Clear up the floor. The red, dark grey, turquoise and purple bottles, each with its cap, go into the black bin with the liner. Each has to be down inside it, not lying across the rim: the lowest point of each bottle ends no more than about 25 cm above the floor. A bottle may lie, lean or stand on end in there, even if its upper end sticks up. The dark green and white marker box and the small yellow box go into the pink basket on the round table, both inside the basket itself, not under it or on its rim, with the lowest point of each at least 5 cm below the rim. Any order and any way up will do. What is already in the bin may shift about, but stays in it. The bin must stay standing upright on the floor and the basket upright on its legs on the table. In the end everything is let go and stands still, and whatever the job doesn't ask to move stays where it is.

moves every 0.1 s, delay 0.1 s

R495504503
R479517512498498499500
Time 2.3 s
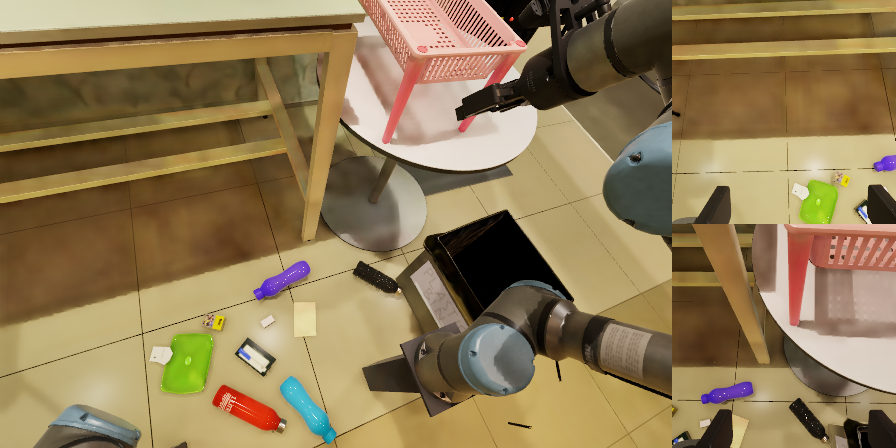C560 R575584358483587546593499536088 L369585278483588545594501534088

R456536524496496498500
R432559531494494497500
R414580530493492496500
R403600523492491494500
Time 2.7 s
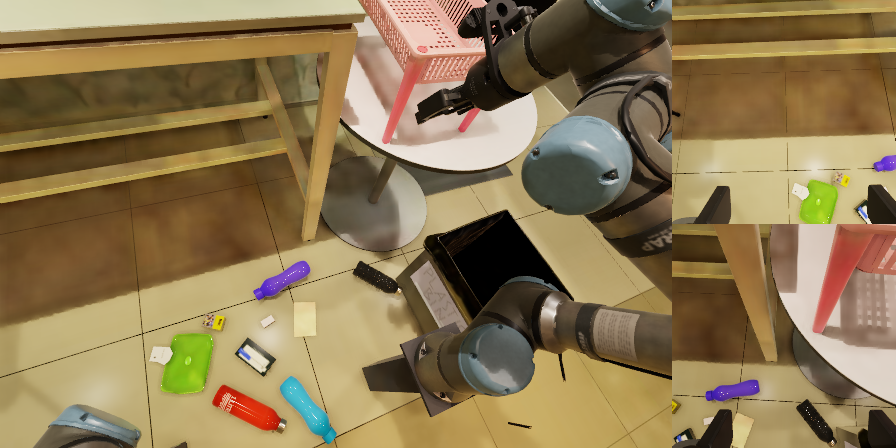C560 R558599366483589541591498541088 L369585278483588545594501534088

R399617511492490493500
R435580502495494495500
R438587490495493495500
R438599479495492493500
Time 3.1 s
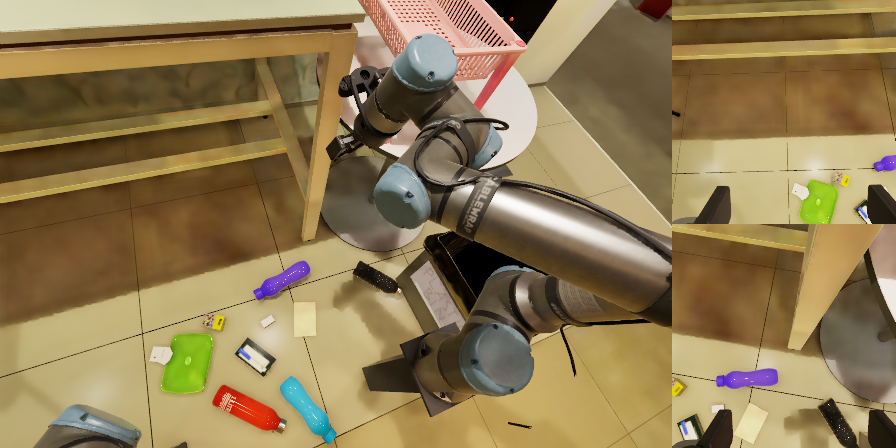C560 R528633370486594532586496551088 L369585278483588545594501534088

R445591480495493494500
R457588472496493494500
R464593463496493494500
R460623445495490491500
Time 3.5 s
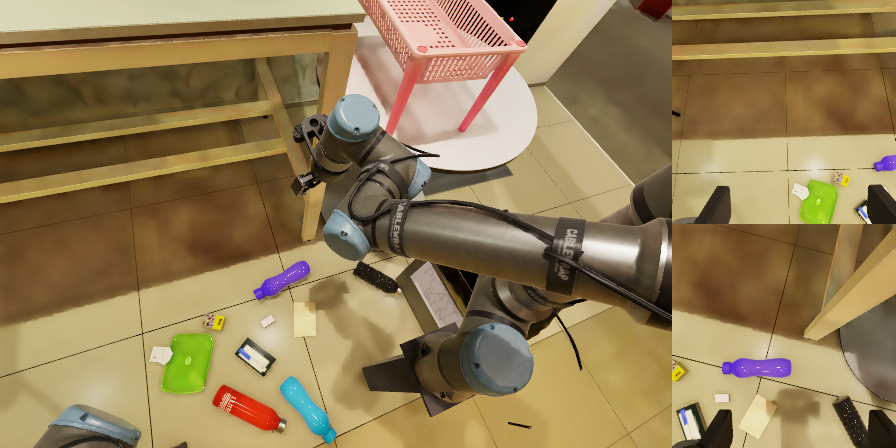C560 R509665361490596526581493558088 L369585278483588545594501534088

R477606447497492491500
R489586453498493492500
R497564463498495494500
R500538477499496497500
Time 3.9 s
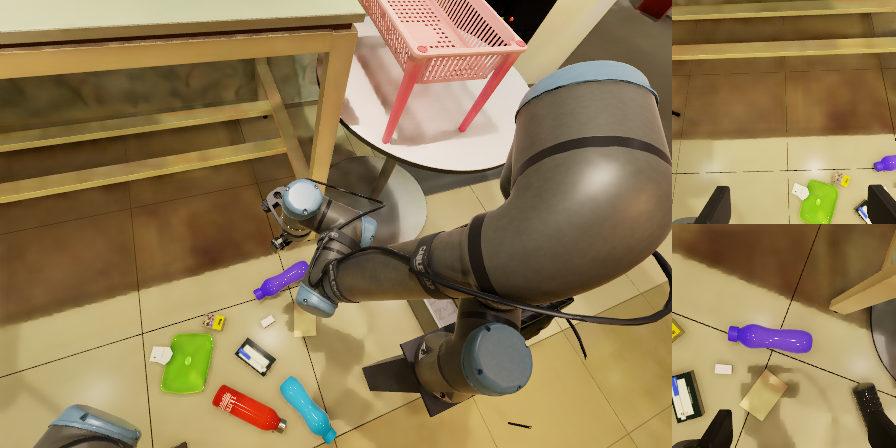C560 R501702343498598521573487567088 L369585278483588545594501534088

R501517490
R500504497
hold
hold
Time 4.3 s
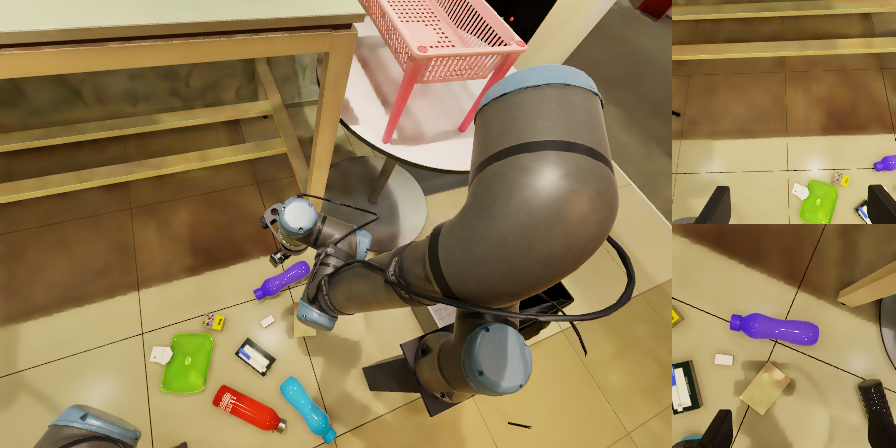C560 R501708339499598520571487569088 L369585278483588545594501534088

hold
R497503499
R488511496499500500500
R473523491498499500500
R459536484497498500500
R448549477497496500500
R443562470496496500500
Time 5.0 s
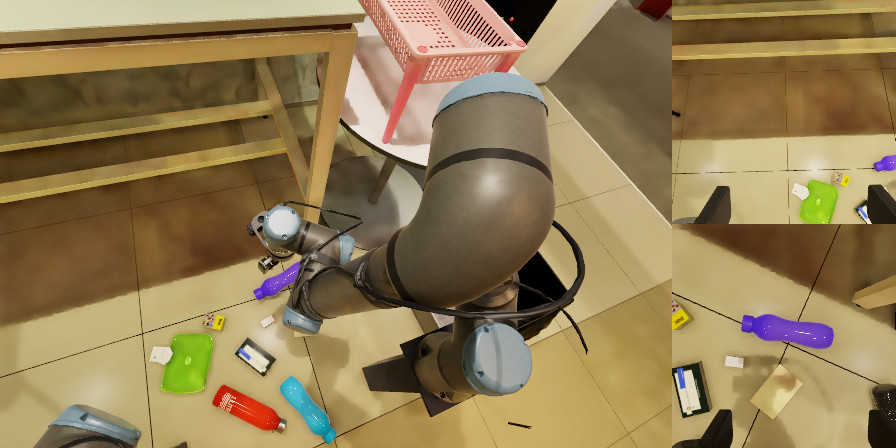C560 R491717335499598518570488570088 L369585278483588545594501534088

R442576462496495500500
R444588454495495500500
R450599447495495500500
R460606443494495500500
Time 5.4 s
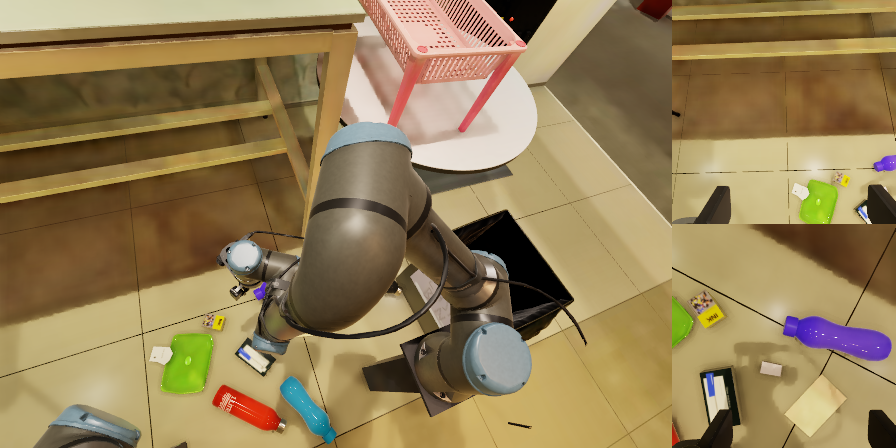C560 R470745321498599513566492575088 L369585278483588545594501534088

R472611440495495499500
R485613439495495499500
R497610440495495499500
R510605444495495499500
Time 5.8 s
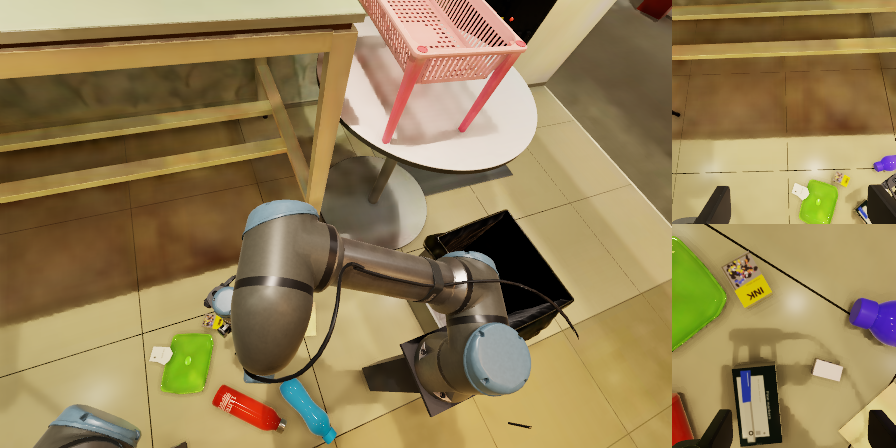C560 R461784300498600507561496579088 L369585278483588545594501534088

R518595451496495498500
R523583458497496498500
R523568467497497499500
R521550476498498499500
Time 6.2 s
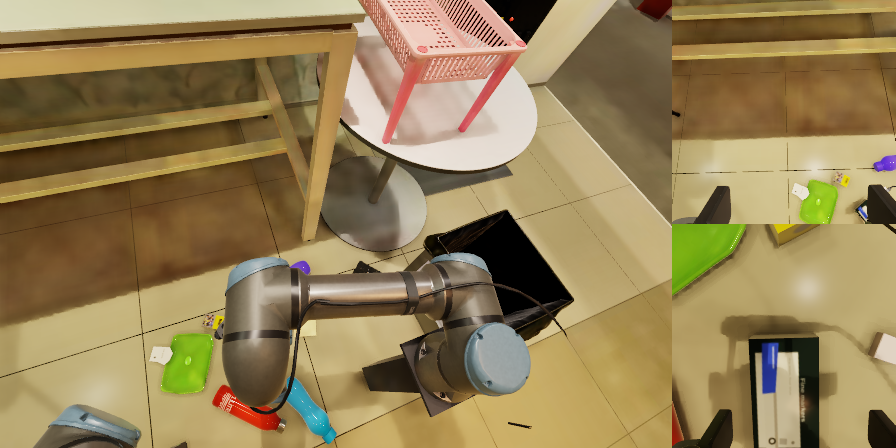C560 R467817283499600502556499583088 L369585278483588545594501534088

R514531486
R507514493
R501504498
hold
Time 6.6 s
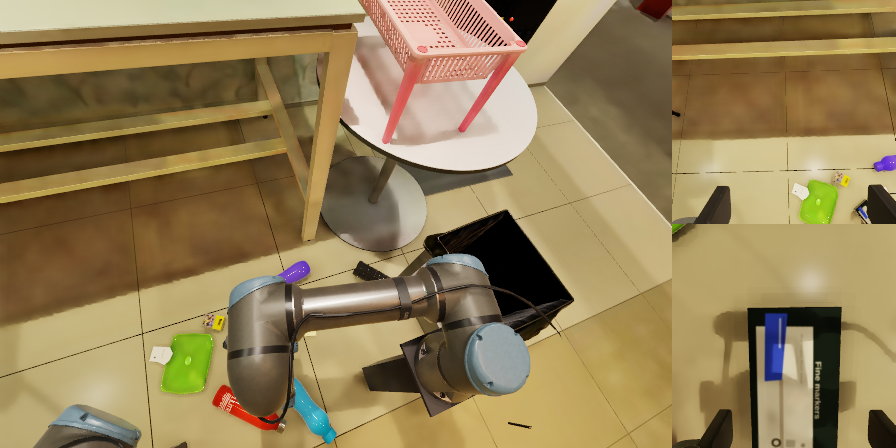C560 R471828278500600501555499584088 L369585278483588545594501534088

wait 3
R501506499
R501512499
R501517499
R500517500
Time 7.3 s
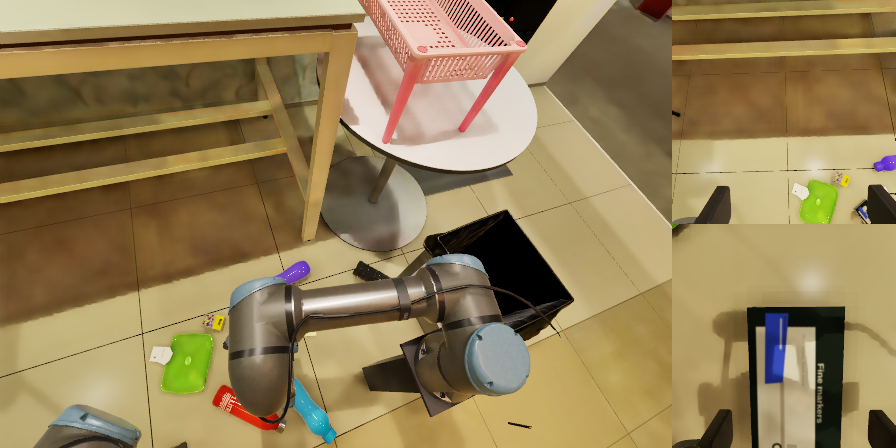C560 R471830278500600500555500584088 L369585278483588545594501534088

R501516500
R501514500
R501512499
R500511499
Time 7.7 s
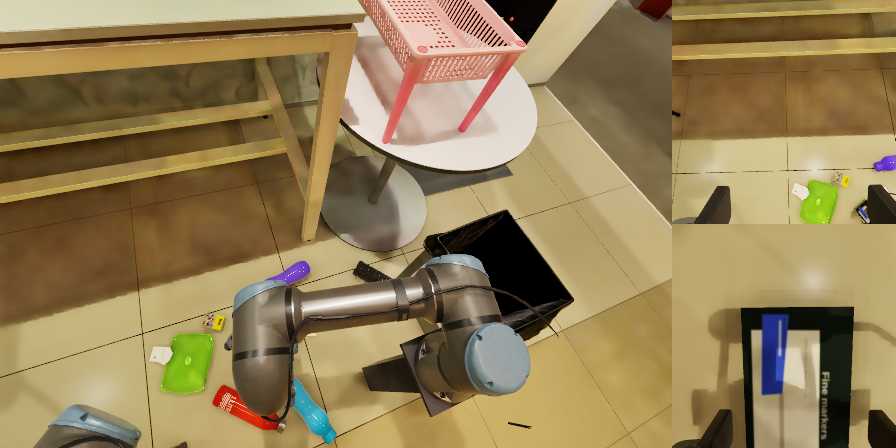C560 R471836278500600500555500584088 L369585278483588545594501534088

R500510499
R501509500
R501508500
R501507500
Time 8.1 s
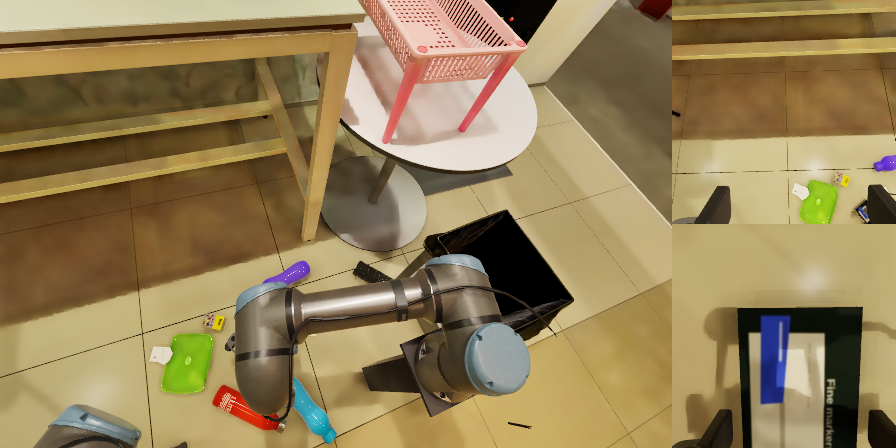C560 R471839278500600500555500584088 L369585278483588545594501534088

R500507500
R500506500
R500505500
R501505500
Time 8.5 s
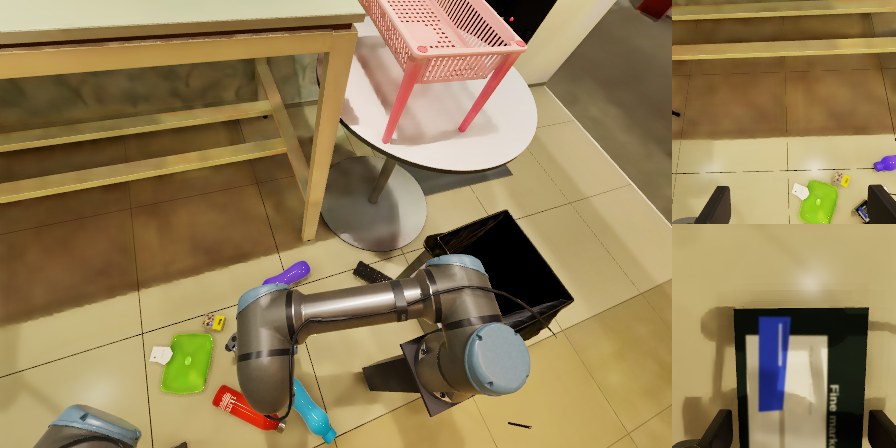C560 R471841278500600500555500584088 L369585278483588545594501534088

R501504500
R501504500
R500503500
R500504500
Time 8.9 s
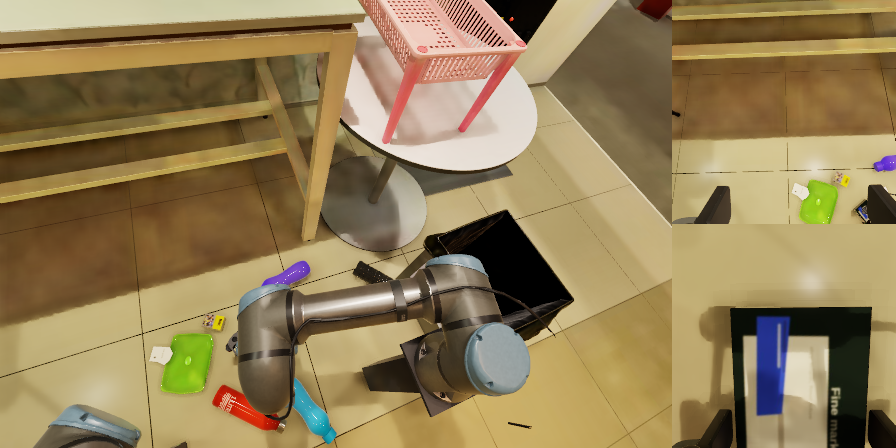C560 R471843278500600500555500584088 L369585278483588545594501534088

R500504500
R501503500
R501503500
R501503500
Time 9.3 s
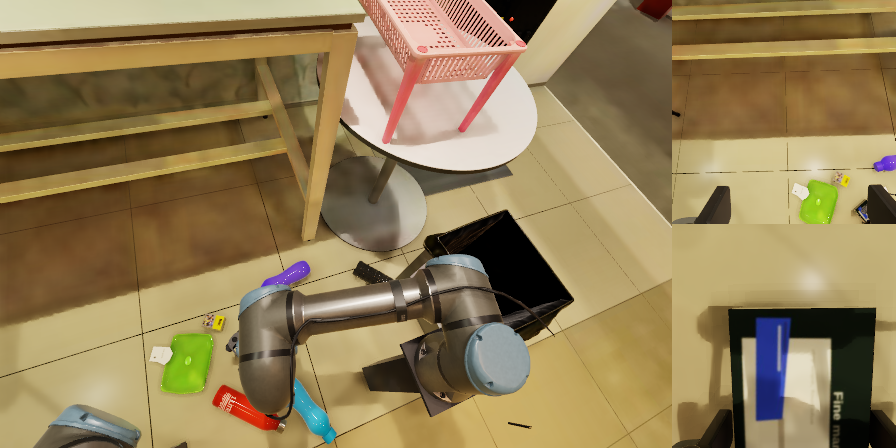C560 R471844278500600500555500584088 L369585278483588545594501534088

R500503500
R500503500
hold
R501500500499500500460
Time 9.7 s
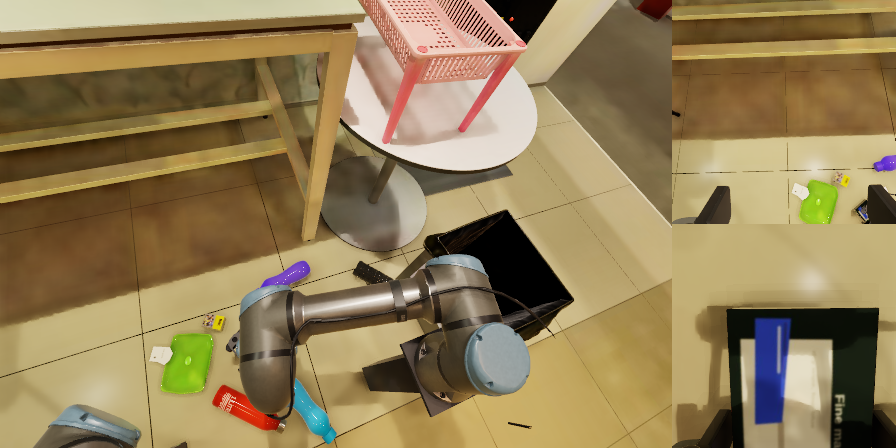C560 R471845278500600500555500584088 L369585278483588545594501534088

R501499500499500500460
R500498500500500500460
R498497500501500500470
R499498500501500500471
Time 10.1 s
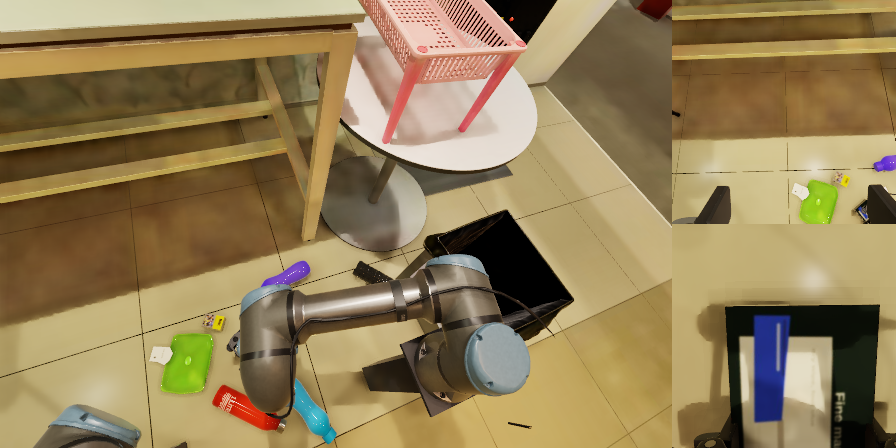C560 R472845278500600500555500584072 L369585278483588545594501534088

R498498500500500500471
R498499500
R498499500
R498499500
hold
R499493500
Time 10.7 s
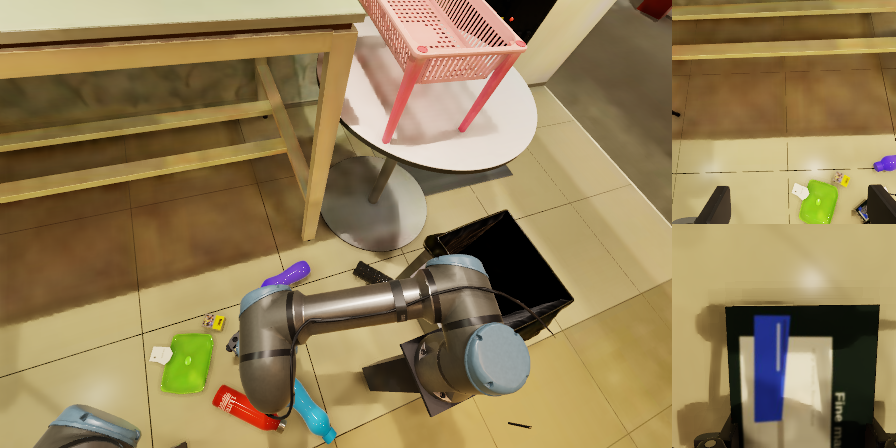C560 R472844278500600500555500584072 L369585278483588545594501534088

R500487500
R501472502
R503462503
R505447506500499501490
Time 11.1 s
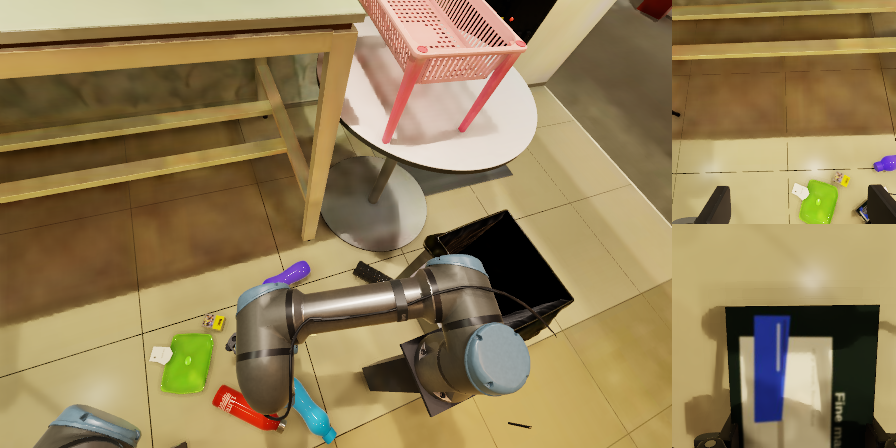C560 R472838278500600500555500584072 L369585278483588545594501534088

R507441508
R510436512500498500490
R512437513500498500490
R514437515500497500490
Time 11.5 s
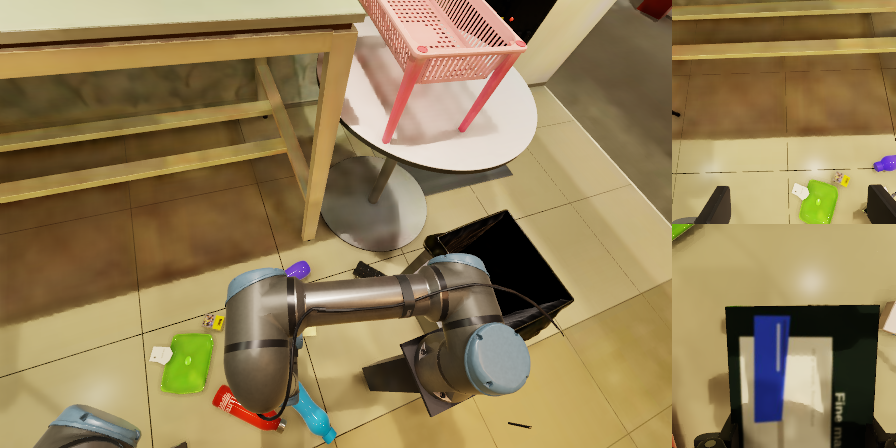C560 R475817281500600500554500584072 L369585278483588545594501534088

R515438516
R516438518500497500490
R517439518500497501490
R517439519500496501490
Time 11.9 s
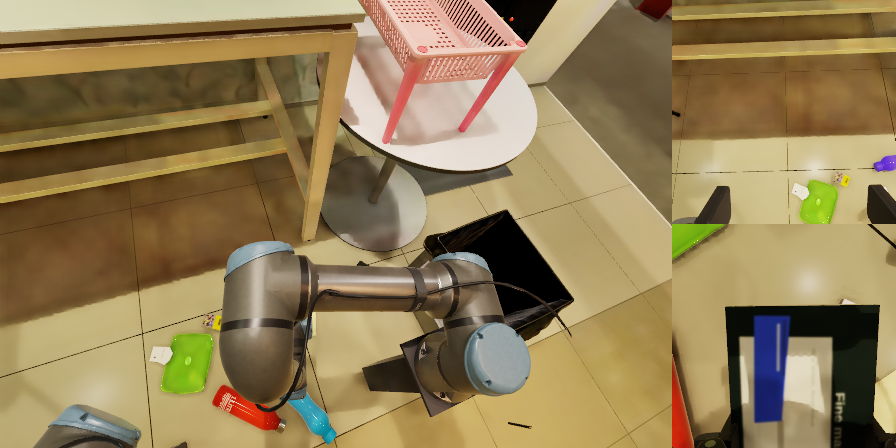C560 R480795287500600500551500586072 L369585278483588545594501534088

R518440519
R518440520501497500490
R520441521501497500490
R519441521501496500490
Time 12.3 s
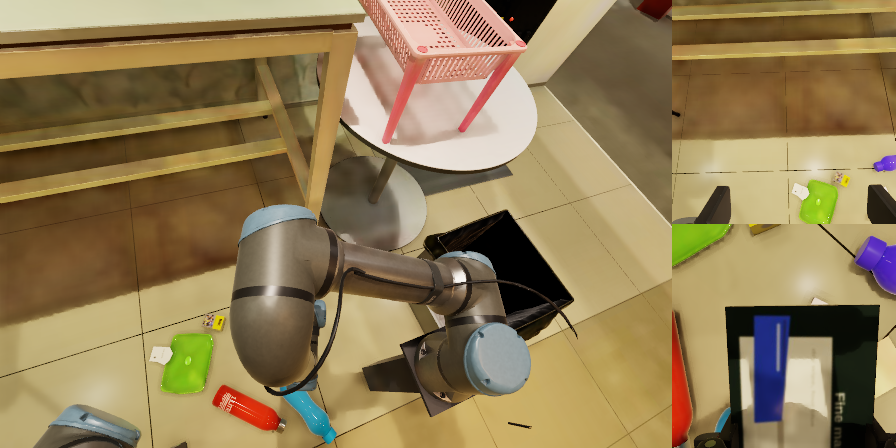C560 R486773294499600500547500588072 L369585278483588545594501534088

R520441521
R520441521500497500490
R521441522500497500490
R520441522500496500490
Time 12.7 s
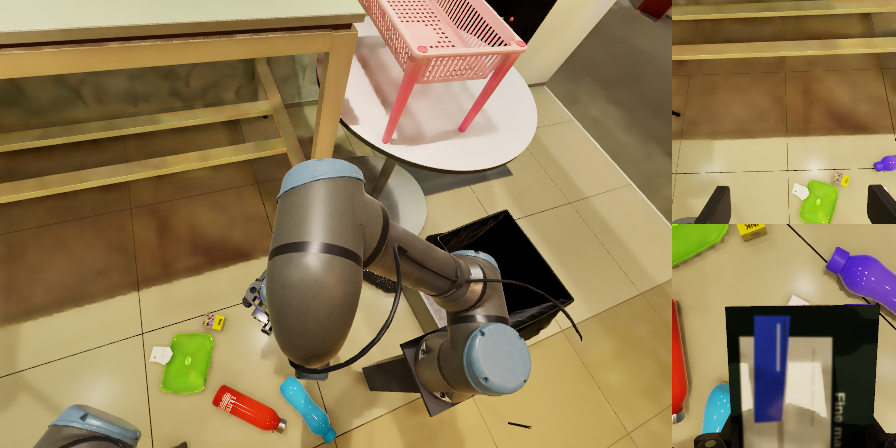C560 R494752301499600501544500590072 L369585278483588545594501534088

R520441522500497500490
R521442522500497500490
R521442522500497500490
R521442522500496500490
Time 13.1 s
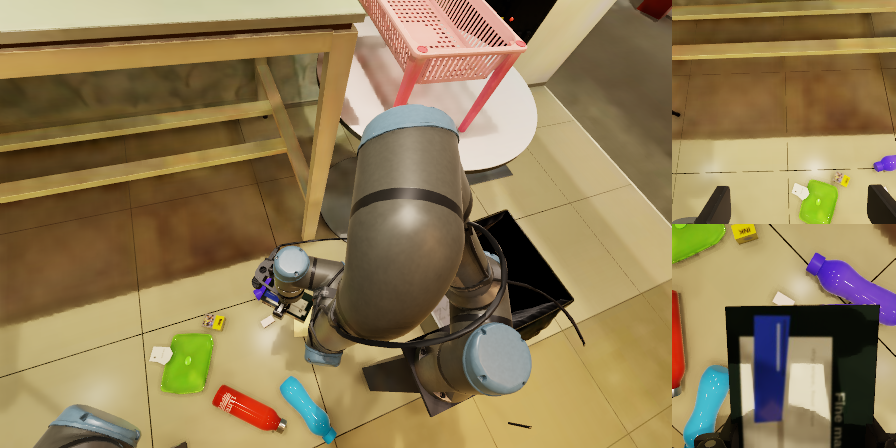C560 R501731309499600501540500592072 L369585278483588545594501534088

R521442523501496500490
R522442523501496501490
R522443523501497501490
R522442523500497500490
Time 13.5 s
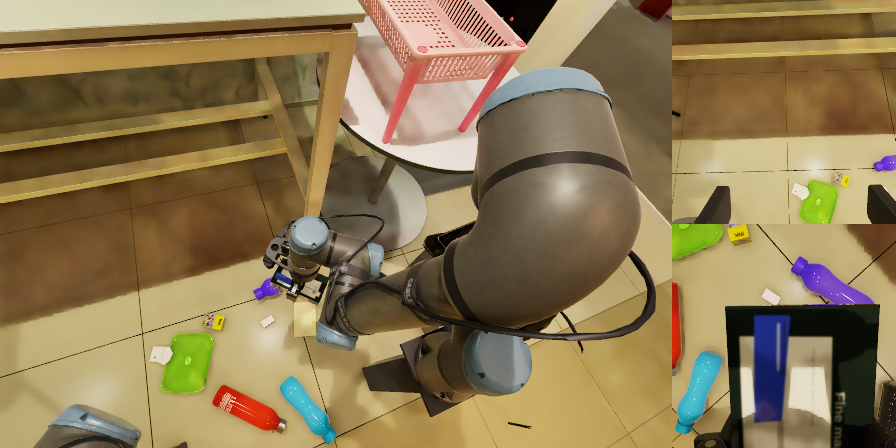C560 R508710317498600501536499593072 L369585278483588545594501534088

R522443523500497500490
R521442524500496500490
R522443524500496500490
R521443524500497500490
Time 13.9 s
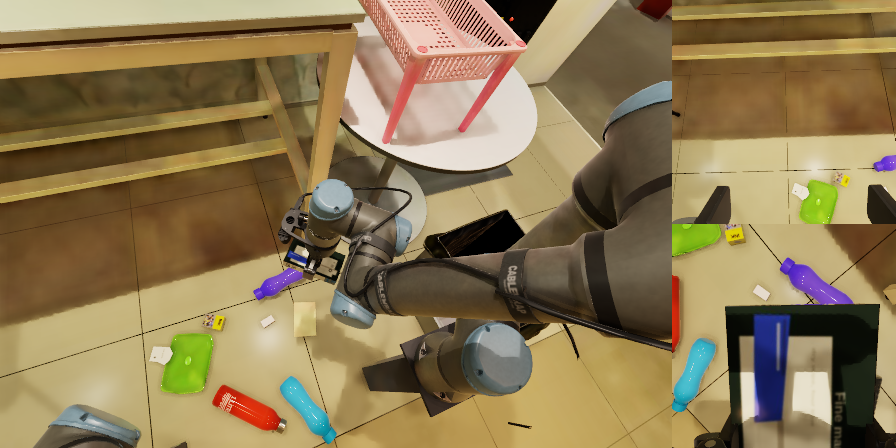C560 R516689326498600501532499595072 L369585278483588545594501534088

R522443524500497500490
R522443525500497501490
R522443525500496500490
R522444525500496500490
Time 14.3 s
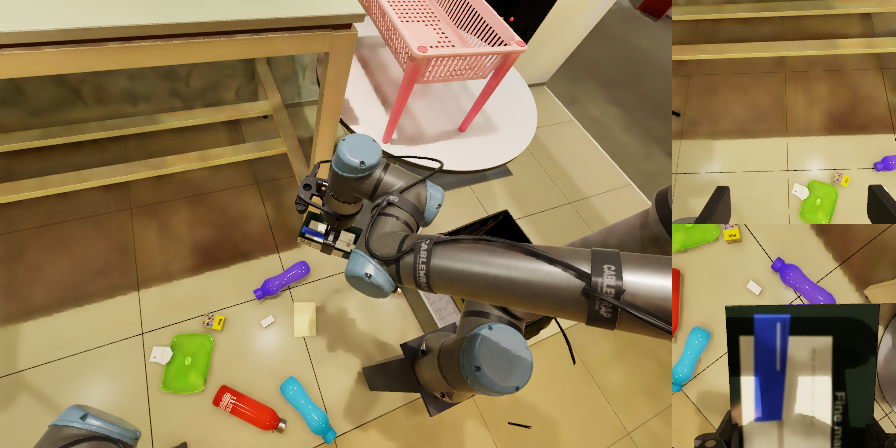C560 R524668335498600501528500596072 L369585278483588545594501534088

R522444525501496500490
R523444526501497500490
R523444527501497500490
R523445527500497500490
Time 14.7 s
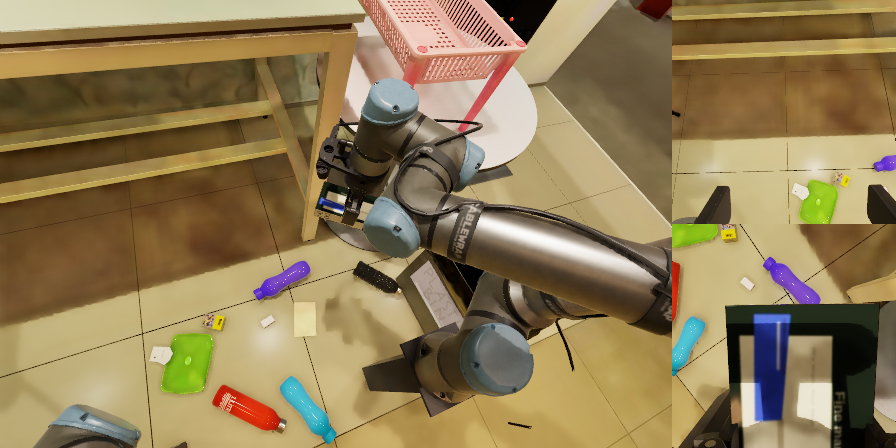C560 R532648344498600502523499597072 L369585278483588545594501534088

R523445527500496500490
R524445528500496500490
R523446528500496500490
R524446529500497500490
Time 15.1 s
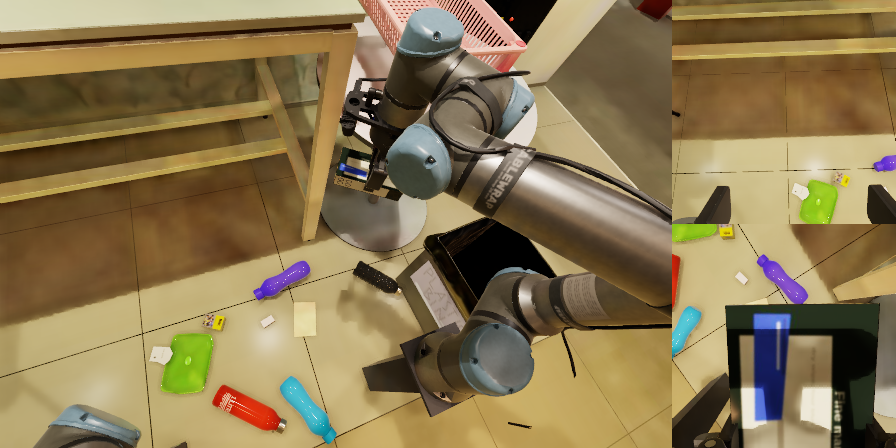C560 R540628354498600502519499598072 L369585278483588545594501534088

R523447529500497500490
R524448530500497500490
R523449530500496500490
R524449531499496500490
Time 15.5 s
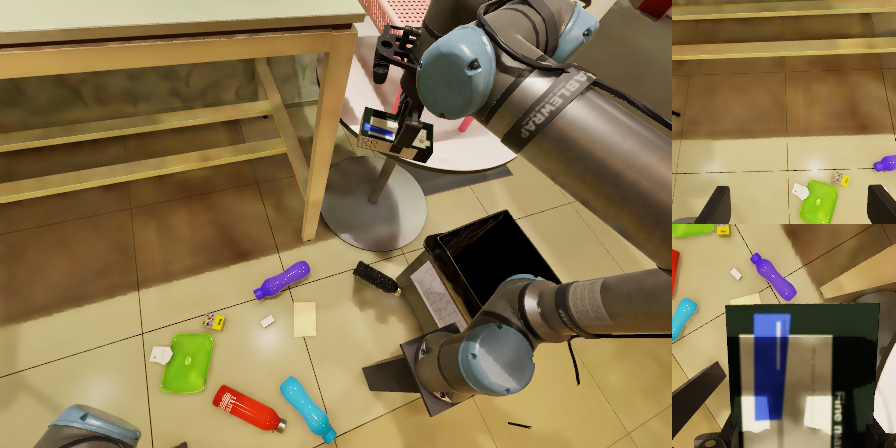C560 R549609364497600502515498599072 L369585278483588545594501534088

R524448532499496500490
R524450533500497500490
R523450533500497500490
R524451534500497500490
